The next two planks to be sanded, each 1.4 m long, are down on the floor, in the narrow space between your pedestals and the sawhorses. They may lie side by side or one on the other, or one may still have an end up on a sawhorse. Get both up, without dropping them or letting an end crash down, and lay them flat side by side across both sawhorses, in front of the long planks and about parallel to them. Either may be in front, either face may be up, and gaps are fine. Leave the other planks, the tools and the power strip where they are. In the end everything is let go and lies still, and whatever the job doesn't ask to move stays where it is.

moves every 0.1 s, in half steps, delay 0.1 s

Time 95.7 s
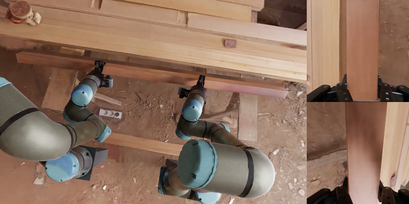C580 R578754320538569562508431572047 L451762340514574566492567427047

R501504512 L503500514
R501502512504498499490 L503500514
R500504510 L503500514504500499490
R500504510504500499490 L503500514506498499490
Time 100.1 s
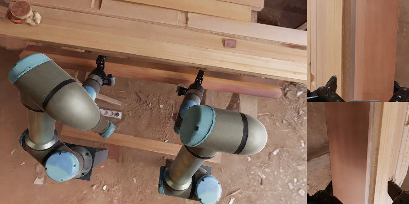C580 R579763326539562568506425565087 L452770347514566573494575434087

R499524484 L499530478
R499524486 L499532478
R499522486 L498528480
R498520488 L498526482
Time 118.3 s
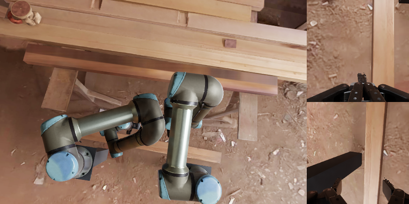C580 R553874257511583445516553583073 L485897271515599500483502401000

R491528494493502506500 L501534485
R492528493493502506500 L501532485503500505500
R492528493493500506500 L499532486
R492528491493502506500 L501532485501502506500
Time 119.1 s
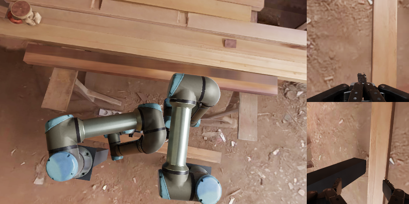C580 R550884255505579439514560579073 L488907267512599503483505402000

R491528494 L502530481507500503500
R491530496496502503500 L502530481507500503500
R491528494 L502528481507500503500
R491530494496502503500 L501530484507500503500
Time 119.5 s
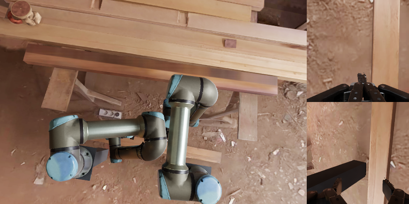C580 R548890254503578437514562577073 L490913264511599508483510402000

R491526494496502503500 L501528484507500503500
R491528496 L500526482507500503500
R491526496496500503500 L502524479506500501500
R491528494 L502526479506500501500
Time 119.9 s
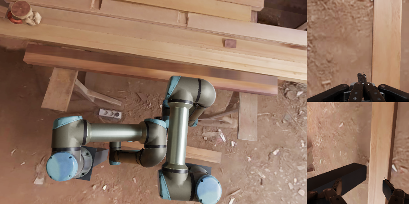C580 R546895253501577436514564576073 L492917261511599513483514402000

R491528494498502502500 L502526479506500501500
R489528496 L502526479507500503500
R489530498498502500500 L502526479509500502500
R489528496 L502526479509500502500
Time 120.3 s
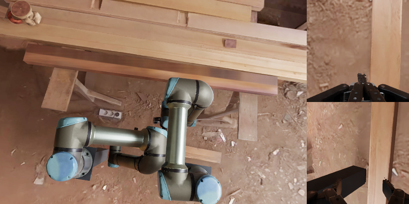C580 R544900252500576435514564575073 L493922257512598517483519403000

R491526496496502501500 L500524480509500502500
R491526496 L500522480507500503500
R491528498496502503500 L502522479507500503500
R489530496 L501522477508500500500
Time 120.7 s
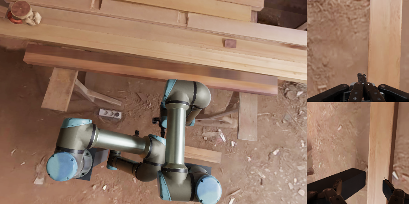C580 R543905251499575434514566574073 L495925253511597522484523404000

R489530496 L501522477508500500500
R489530496498502502500 L501522477509500502500
R489528498 L503522477507500503500
R489528498 L501522477509500502500
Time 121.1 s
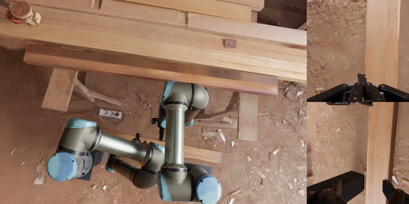C580 R541910251497574433514567573073 L497929249512596527484528405000

R489524498498502500500 L500520482508500500500
R489526498 L500518482509500502500
R489528498496502503500 L500518482509500502500
R487532499 L500518480509500502500
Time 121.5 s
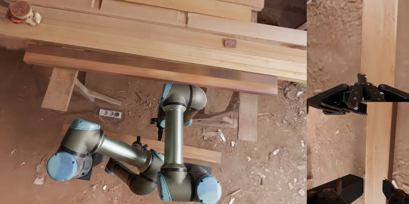C580 R539915251496573432514568572073 L498932245512594531484533407000

R487530499 L502518481508500500500
R487530499498502500500 L502518481508500500500
R489530498 L502518481509500502500
R487530499496502503500 L500518480509500502500
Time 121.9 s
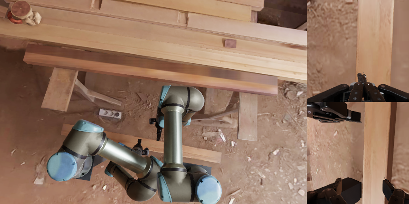C580 R536921250494572431514569571073 L500935241512592536485538409000

R487528499 L500516482509500502500
R487528499496502503500 L502518481508500500500
R487530499 L502518481511500502500
R488530501496502501500 L502520479511500502500
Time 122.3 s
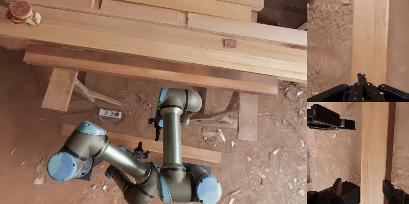C580 R534926250493571430513571569073 L502938237512591541485542411000

R488530501 L502518479511500502500
R488530501496502503500 L504520479510500500500
R487530499 L502520481511500502500
R487530499496502503500 L502520481511500502500
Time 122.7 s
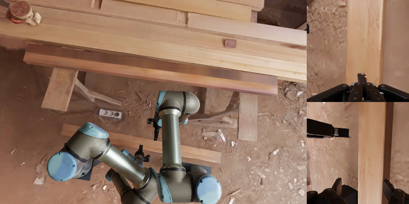C580 R532931250491569428513572568073 L503941232512588546485548413000

R489528498 L502516481509500502500
R488528501498502502500 L502518481508500500500
R488530501498502502500 L502518481510500500500
R488530501 L502518481511500502500
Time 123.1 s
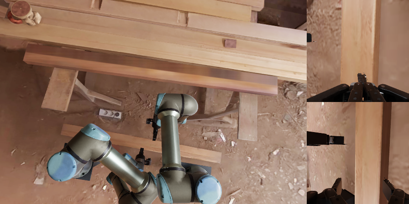C580 R530936250490568428513573567073 L505944228512586550485552416000

R489528498496502501500 L503516483511500502500
R489524498 L501516485509500502500
R492522500 L501514487508500500500
R492518500498500502500 L500512490506500501500
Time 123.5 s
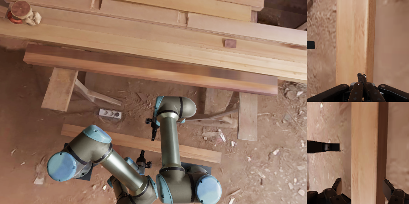C580 R528941250489567427513574566073 L506947224512582555485557419000

R494516499 L498512492506500501500
R494514499 L497510495
R494514499 L497510495506500501500
R494514499498502500500 L497508496
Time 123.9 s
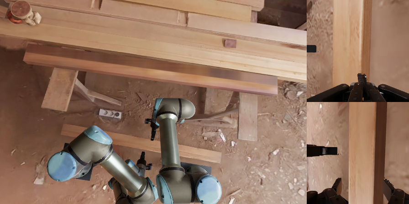C580 R527944250488566426512575565073 L507949221512581557486559420000

R496512499 L497508495506500501500
R496512501 L497508496
R496510501 L497508496
R496510501 L496506501505500503500
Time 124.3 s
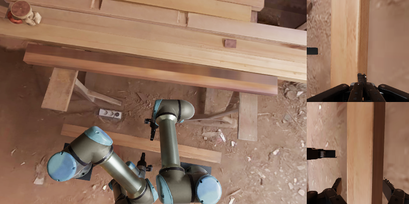C580 R526946251487566426513575565073 L508950219513580559486560422000

R498508498 L496506501
R498506498 L496504501
R498506498498502500500 L496504499
R498506500 L494504501504500501500
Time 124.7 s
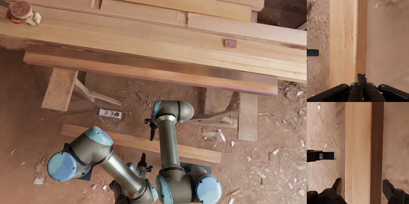C580 R525947250487566426513576564073 L508950219512579560486561422000

R498506500 L496506501
R498504500 L495504503
R498504500 L495504503
R498506500 L494504501
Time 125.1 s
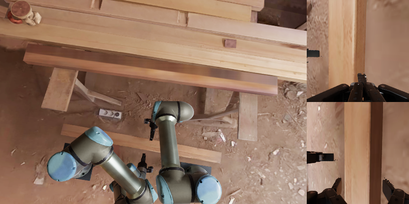C580 R525948250486565425513576564073 L509951218512578561486562423000

R498506500 L496504501504500501500
R498506498 L494504501
R498506498 L495504503
R498506498498500502500 L495504503
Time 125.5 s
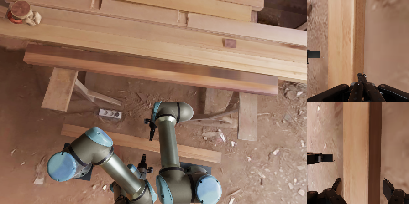C580 R524949250486565425513576564073 L509952217512577562486563424000

R498506500 L496504501
L495504503
L493504506
L493502506
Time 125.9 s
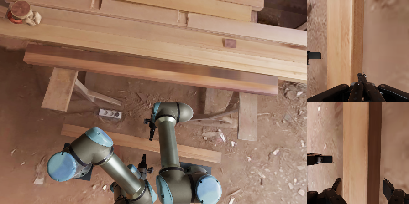C580 R524950250486564425512576563073 L509952217512577562486563424000

L493502506
L493500506
L493500506
L493500506
L495502503
L495502503
L496502503
L495500505
L495500505
L495500505
L496502503
L496502503
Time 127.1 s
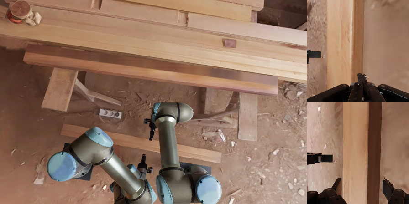C580 R524950250486564425512576563073 L509952217512577562486564424000

L496500503
L496500503
L496500503
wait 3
R499504494 L500510508
R498508490 L501518512
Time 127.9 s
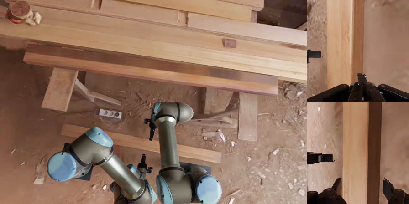C580 R524950250486564425512576563073 L509952217512577563486564424000

R498508490 L501518512
R498508490 L501516512
R498508490 L501516514
R498510490 L501516514502502500500
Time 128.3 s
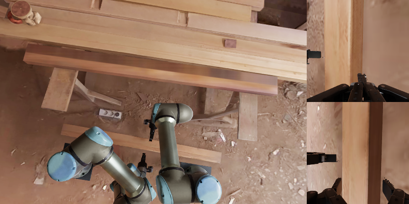C580 R524952248486564425512577563073 L509956219512577563486564424000

R498508492 L501516512
R498508492 L500514510
R496506491500502500500 L502514510
R496506493 L500512510
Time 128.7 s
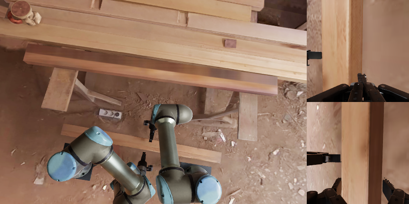C580 R524953247486564425512577563073 L509958221513577563485564425000

R498504492 L500512510
R499504494 L500510510
R499504494 L502510508
R499504494 L500508508
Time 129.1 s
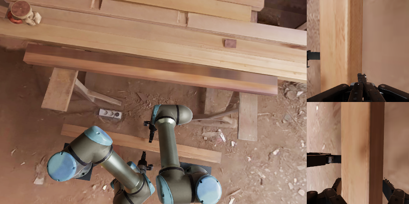C580 R523954246485564425513577563073 L510960222513577563485564425000

R499502494 L499508506
R499502496 L499506506
R499502496 L501508504
R497502496 L499506506
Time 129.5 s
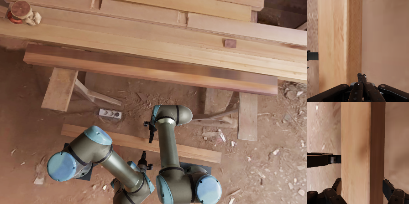C580 R523954245485564425513577563073 L510962223513577563485564425000

R497502496 L499506506
R497502496 L499504506
R499502496 L501506504
R499500496 L499506504
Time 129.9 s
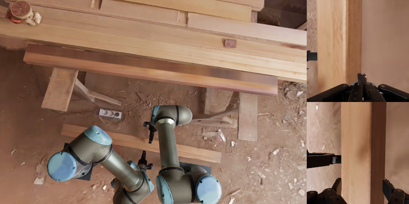C580 R523955244485564425513577563073 L510963223513577563485564425000

R499500496 L499506506
R499500496 L499504506
R498502498 L501504506
R497502496 L501504504
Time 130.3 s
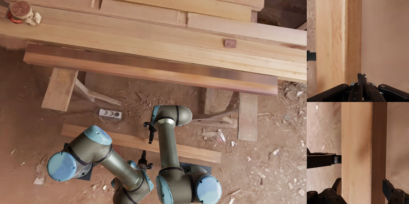C580 R523955244485564425513577563073 L510963224513577563485564425000

R499502496 L499506504
L499504504
L499502504
hold
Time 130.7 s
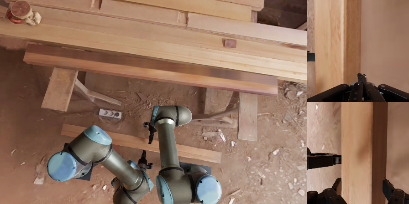C580 R523955243485564425513576563073 L510964224513577563485564425000

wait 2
R497500496
R495500495
R494498493
R497498495
R499498496
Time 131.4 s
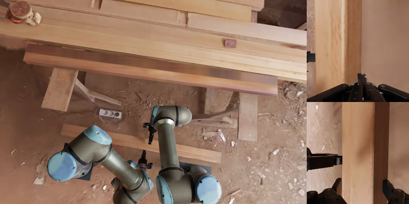C580 R522955242485564425513577563073 L510964224513577563485564425000

R498498498
R497496496
R497494496
R498492498
